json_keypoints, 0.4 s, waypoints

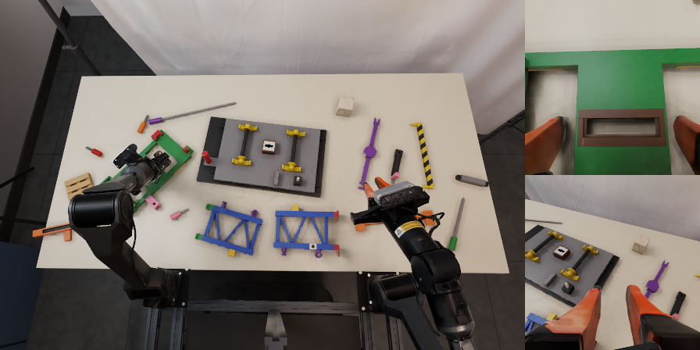R 220 -230 288, 83 23 -51, 30 -95 4, 26. L 345 406 15, 29 34 -89, 75 -66 -1, 98. Camera 2 -3 980, 33 3 -94, 2 -100 -3
{"right": {"points": [120.4, -258.4, 349.9, 212.9, -208.6, 287.5, 226.4, -252.1, 289.4]}, "left": {"points": [310.0, 365.2, 122.2, 389.6, 367.1, 14.7, 301.0, 445.2, 15.4]}}

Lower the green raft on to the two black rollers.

{"right": {"points": [120.3, -258.3, 349.8, 213.1, -208.7, 287.7, 226.4, -251.8, 289.6]}, "left": {"points": [311.8, 364.6, 121.8, 376.9, 380.5, 14.9, 317.7, 431.9, 15.2]}}
